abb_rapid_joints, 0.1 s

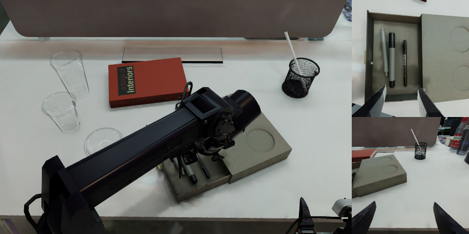R joints 2 2 0 -10 1 2, 240 -296 108, 97 3 -23, 2 -100 -4, 87. L joints -51 133 130 -73 -23 -73, 371 -41 120, 43 8 -90, 41 -90 11, 51. Camera -1 2 698, 62 3 -78, 2 -100 -1
T_ROB_R: MoveAbsJ [1.6,1.8,0.3,-10.2,1.1,1.6], vmax, fine, tool0;
T_ROB_R: g_MoveTo 87.4;
T_ROB_L: MoveAbsJ [-50.9,132.6,129.9,-73.2,-23.2,-73.2], vmax, fine, tool0;
T_ROB_L: g_MoveTo 51.4;

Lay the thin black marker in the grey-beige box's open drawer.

Stop;
